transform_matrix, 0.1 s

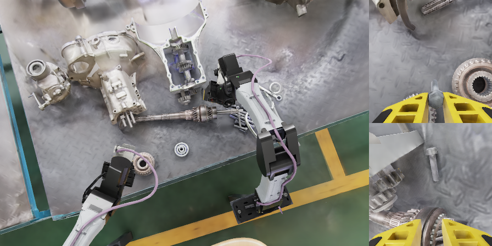R 408 -262 76, 18 36 -92, -40 -83 -40, 19. L 289 97 119, 55 -20 -81, -54 -83 -16, 12. Camera 130 -64 1187, 20 -7 -98, -33 -94 0
right matrix: 0.900 -0.400 0.175 0.408 -0.437 -0.826 0.357 -0.262 0.002 -0.398 -0.917 0.076; gripper: 0.019
left matrix: 0.642 -0.535 0.549 0.289 -0.524 -0.829 -0.196 0.097 0.560 -0.162 -0.813 0.119; gripper: 0.012

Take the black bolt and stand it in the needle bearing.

right matrix: 0.897 -0.349 0.272 0.428 -0.424 -0.855 0.298 -0.264 0.129 -0.382 -0.915 0.053; gripper: 0.018
left matrix: 0.735 -0.525 0.429 0.279 -0.502 -0.847 -0.176 0.123 0.456 -0.086 -0.886 0.119; gripper: 0.000
